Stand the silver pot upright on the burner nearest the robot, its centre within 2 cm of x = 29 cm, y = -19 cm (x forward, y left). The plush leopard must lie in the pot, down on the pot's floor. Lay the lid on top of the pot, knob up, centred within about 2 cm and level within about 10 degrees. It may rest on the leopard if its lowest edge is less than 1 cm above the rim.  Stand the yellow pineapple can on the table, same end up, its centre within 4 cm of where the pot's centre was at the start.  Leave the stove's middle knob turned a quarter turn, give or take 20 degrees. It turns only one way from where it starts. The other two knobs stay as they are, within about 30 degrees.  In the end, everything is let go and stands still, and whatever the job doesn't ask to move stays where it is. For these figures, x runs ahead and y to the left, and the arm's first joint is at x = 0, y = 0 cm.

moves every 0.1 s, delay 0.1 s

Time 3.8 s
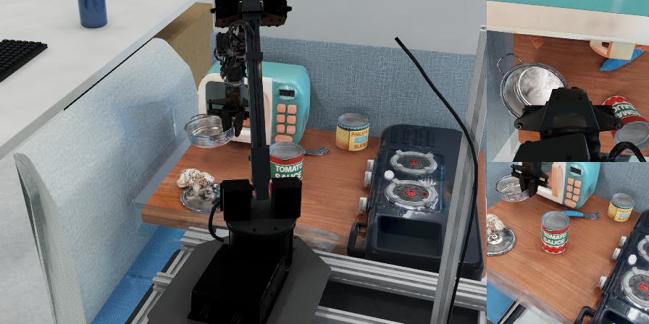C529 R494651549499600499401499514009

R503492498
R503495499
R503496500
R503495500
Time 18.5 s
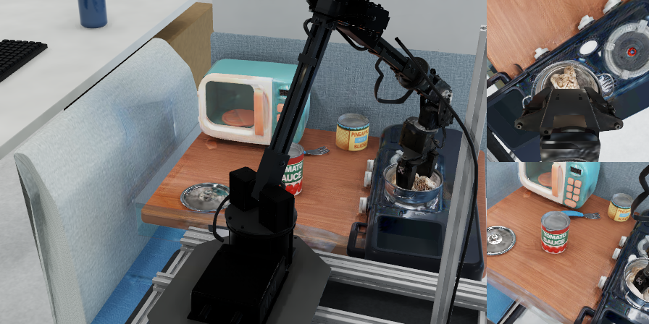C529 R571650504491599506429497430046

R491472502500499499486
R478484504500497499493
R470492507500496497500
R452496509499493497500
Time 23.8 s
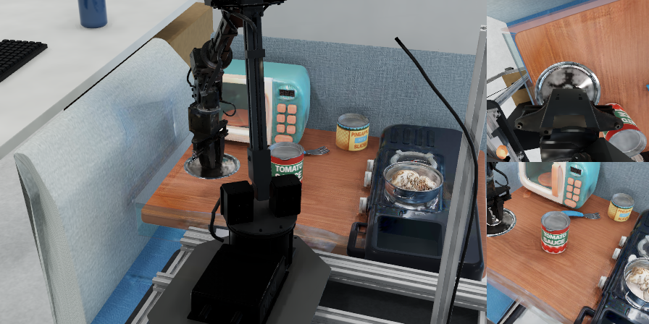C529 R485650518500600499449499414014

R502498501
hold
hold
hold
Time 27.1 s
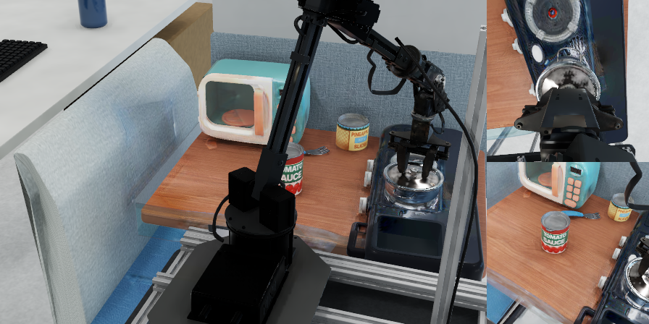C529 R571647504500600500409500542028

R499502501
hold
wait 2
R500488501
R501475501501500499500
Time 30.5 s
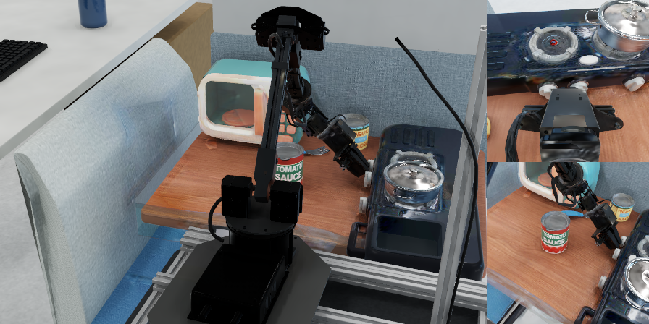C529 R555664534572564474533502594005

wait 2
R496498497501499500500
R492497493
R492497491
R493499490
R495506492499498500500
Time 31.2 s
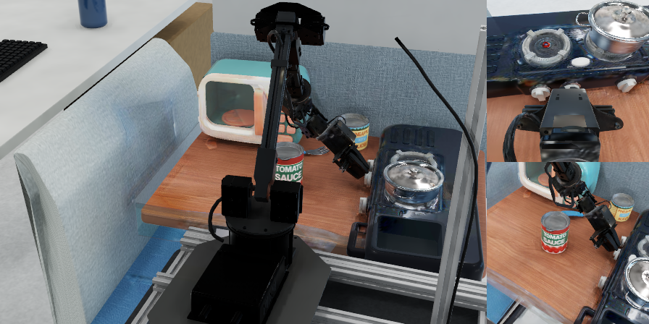C529 R554663531572565474534500594005

R496512495498498500500
R496509498
R496505499
R497505499
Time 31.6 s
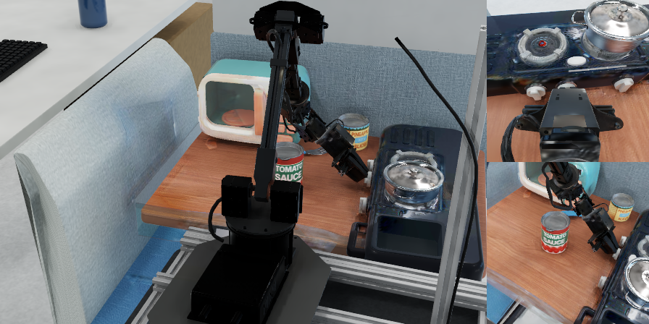C529 R553663530573564475533500594005

R497505499
R497505499
R497505499
R498503498
hold
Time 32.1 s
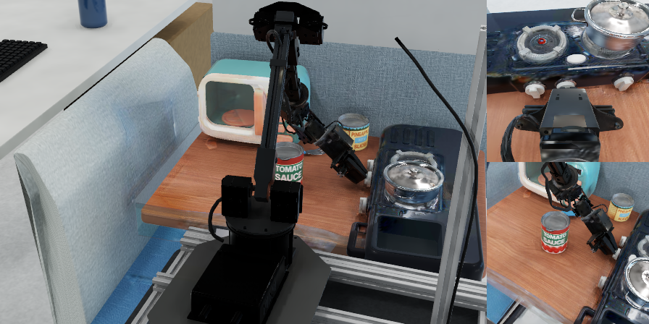C529 R553664530573564475532500595005

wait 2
R495489501499501500500
R491478501
R493474507500498503540
R495473512501494506540
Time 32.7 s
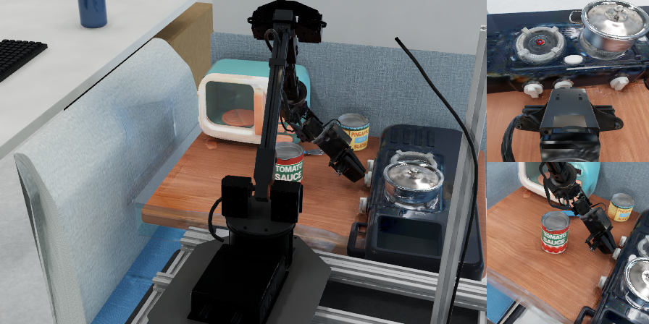C529 R552662529572565474532502595013

R499474518499487514532
R500474523496480520513
R503474528497476521500
R507475528497474521500
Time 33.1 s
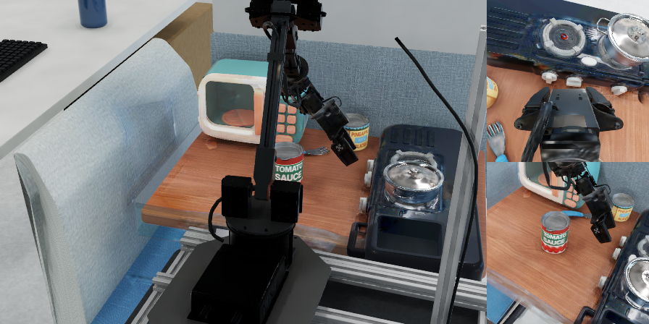C529 R548655536560578484504517598052

R509479530500472518500
R510484530502470516500
R510488532505468512500
R511490533509468509500
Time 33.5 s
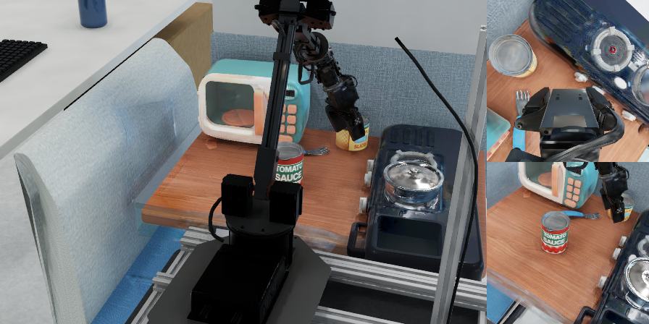C529 R549648548538592505454514588052

R512493535511468505500
R514495537512468501500
R514497538513470497500
R515500539515473494500
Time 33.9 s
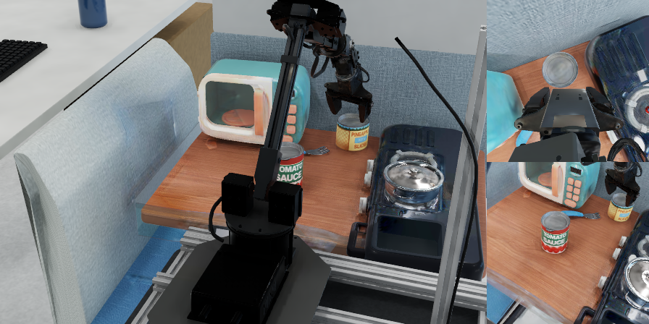C529 R552647563522591535416500554052

R513505533511481495500
R513508527507488496500
R509509520504493498500
R507508514
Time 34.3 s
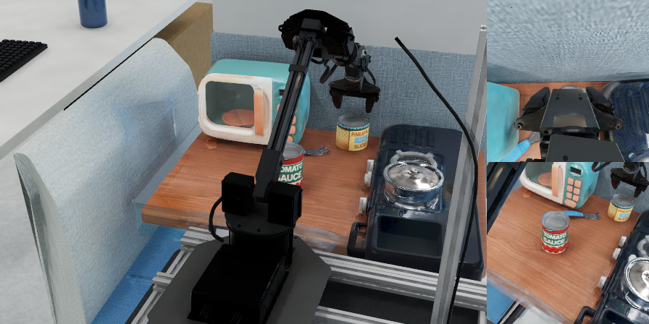C529 R555649576515584552404500529052

R505504507
R504499502
R502496500
R502495500
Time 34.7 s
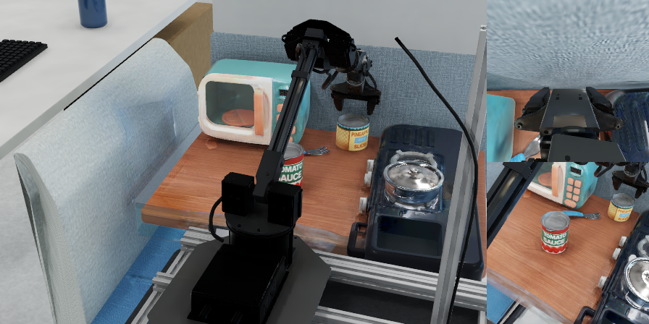C529 R556652580515583554404500528052

R502495500
R502495500
R502496500
R501498500
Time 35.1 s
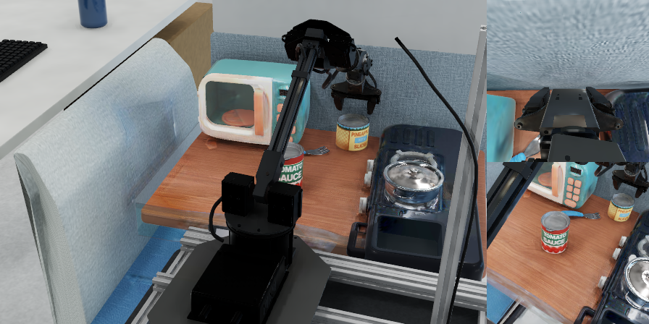C529 R557651580515583554404499528052

R501498500
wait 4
R501505504
R502509508500499499500
R502514506
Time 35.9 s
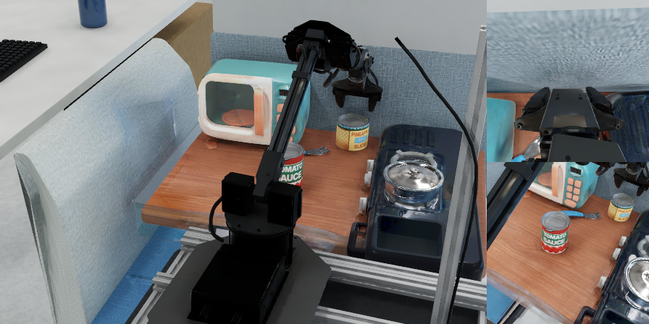C529 R557650581516582555404500528052

R500519503
R501513495497500500500
R502506488495499500500
R501502484493499501500
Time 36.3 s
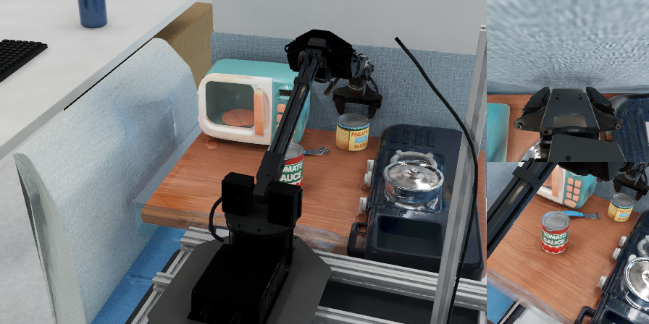C529 R558656581515583553404500527052

R502500482491501502500
R502501484491501502500
R502502486492501502500
R501503490495501501500
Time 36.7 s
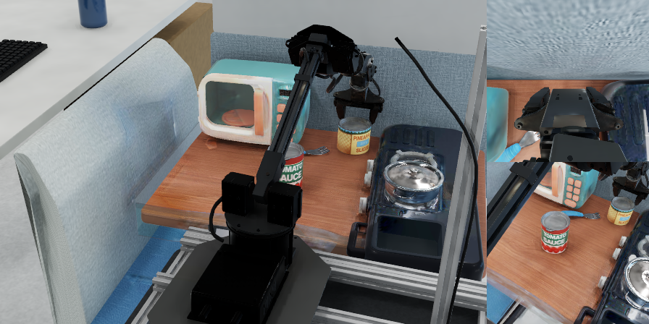C529 R557656576511589544404499527052

R503502495
R502502497
R502502498
R502502497
R502502497
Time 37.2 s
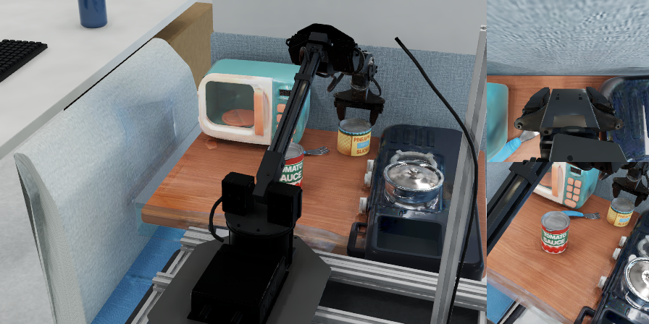C529 R557656575511590542404499527052

R501502498
R501502498
R501502499
hold
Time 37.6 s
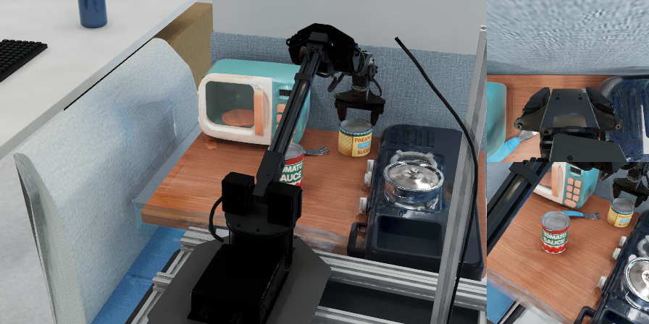C529 R558656574511590542404500527052

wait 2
R499503494495501501500
R498508488490501502500
R497508483487502504500
R495508480485504505500
R493507477484509506500
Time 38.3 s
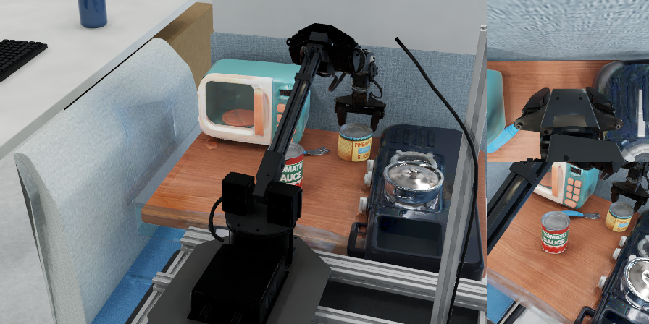C529 R557658568508596526404500529052

R489505477484513507500
R486501479488520506500
R484500481492526505500
R477498481496530504500
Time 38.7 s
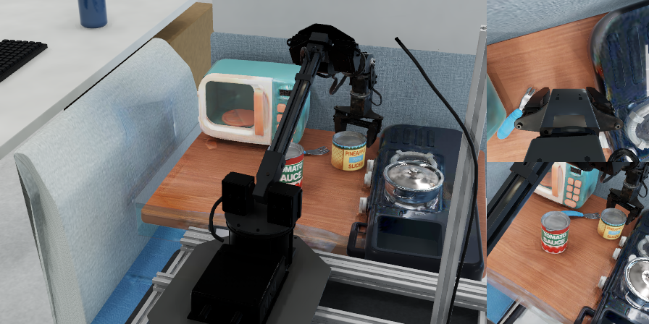C529 R554660558502600504416499554052

R473495483500533501500
R468495489502527500500
R462494495503521500500
R458495500502512499500
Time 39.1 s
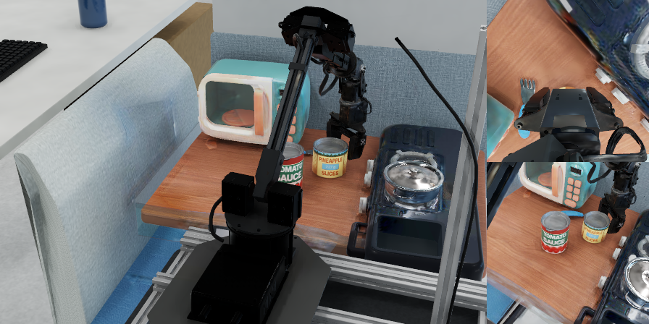C529 R545661548499600498451501587052

R457496503502504500500
R456497506
R455498506
R455498506502500500500
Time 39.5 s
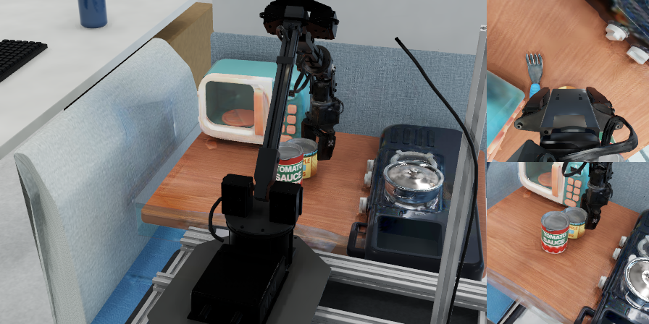C529 R532660547500600498460502592052

R456498505502502500500
R456498504502506500500
R456499502502510500500
R455498503503514500500
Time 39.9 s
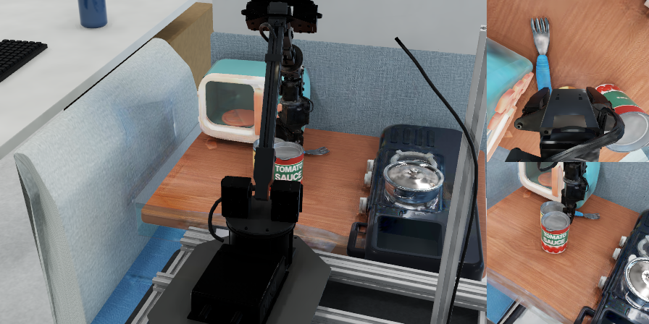C529 R516660547500600498474502597052

R455498503503518500500
R455499506501520500500
R455501508500522500500
R459501511501520500500
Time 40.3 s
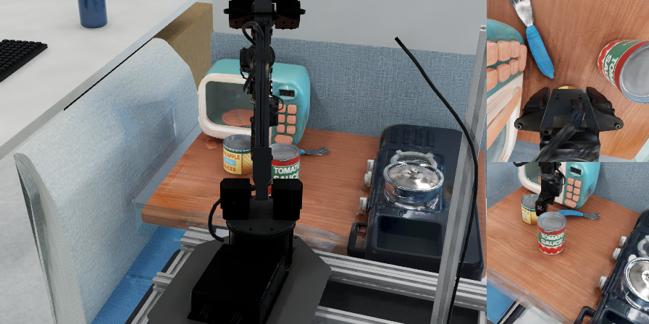C529 R503659548500600499506501600052

R462501511501518500500
R470501510501512500500
R476501508500507500500
R484501504
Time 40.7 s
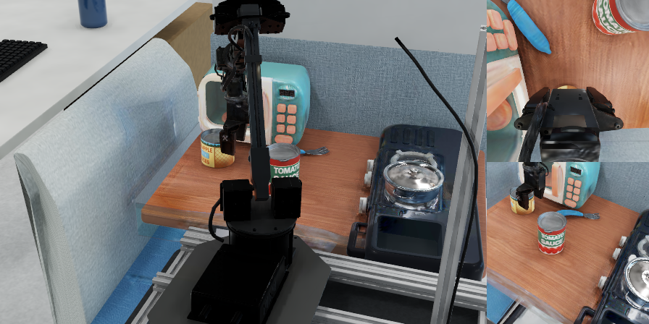C529 R493659552500600499532501595052

R490502502
R492501501
R493500501
R493500501
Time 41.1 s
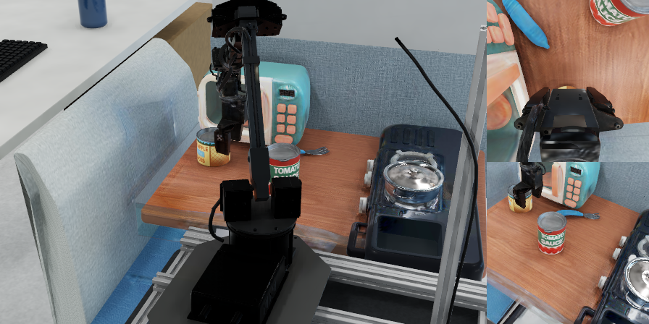C529 R491660553500600498534502594052

R493500501
R494500501
R496500500
hold
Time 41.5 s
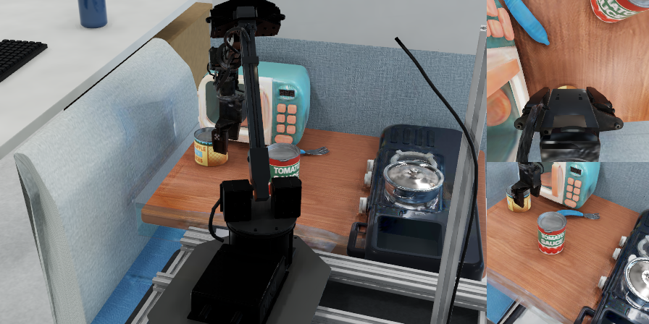C529 R490660553500600499533501594052

hold
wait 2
R509494496501499500500
R517487492
R517476488
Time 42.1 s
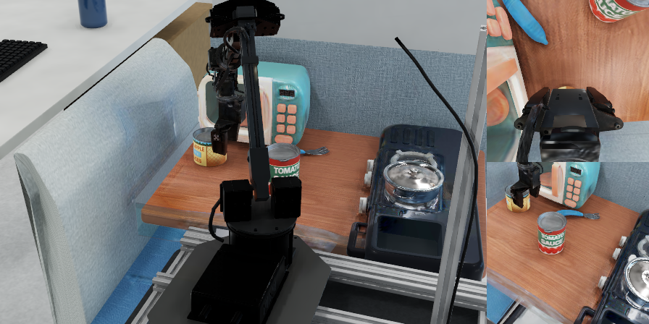C529 R490659552500600498533502595052

R515465489
R515459485
R514457480
R513463478
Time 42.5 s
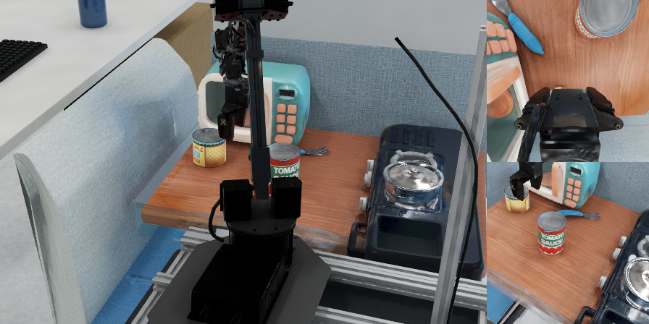C529 R493647546500600499532501595052

R512469479
R511478483
R509483489
R507491494
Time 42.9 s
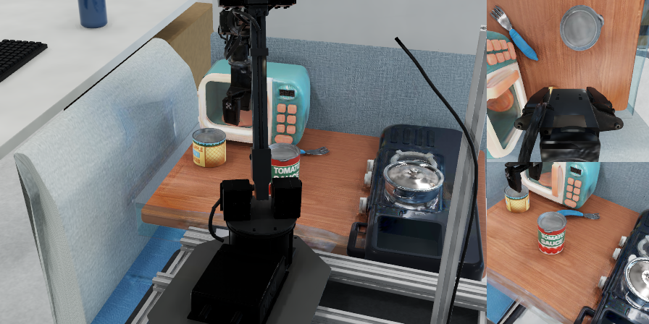C529 R496636539500600500533500595052

R506496497
R505499499
R505499499
R505499499
R505499499
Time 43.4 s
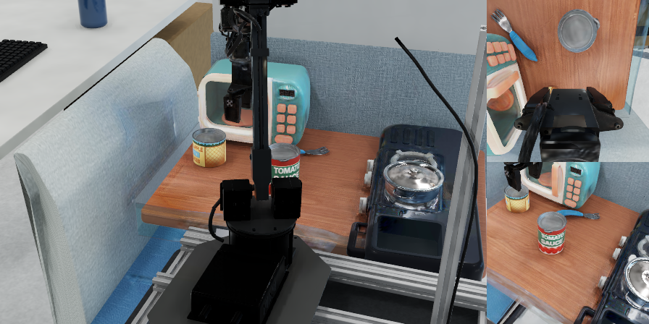C529 R496635538500600500533500595052

R504499499
R503499500
hold
hold
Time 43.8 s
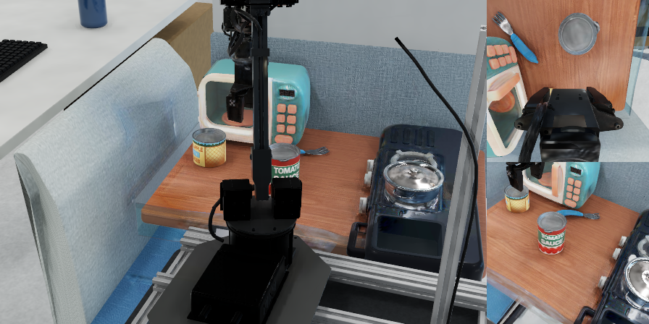C529 R498635538500600500533500594052

hold
hold
hold
hold
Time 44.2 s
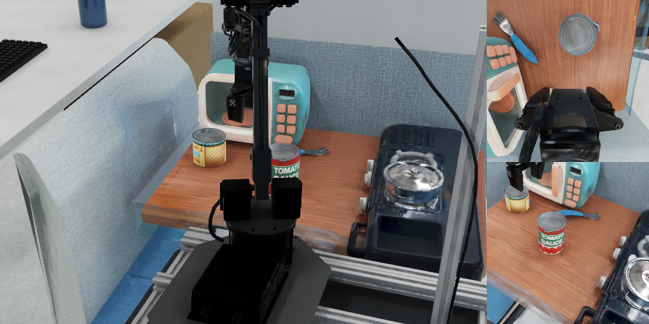C529 R498635538500600500533500594052

hold
hold
hold
hold
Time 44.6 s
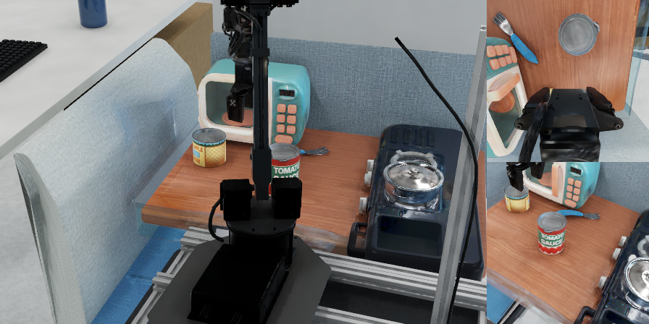C529 R498635538500600500533500594052

hold
hold
hold
hold
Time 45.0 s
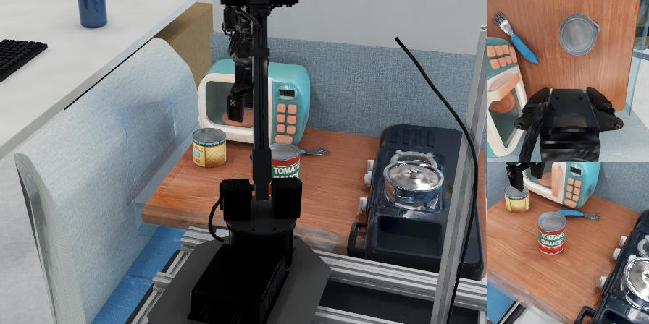C529 R498635538500600500533500594052

done
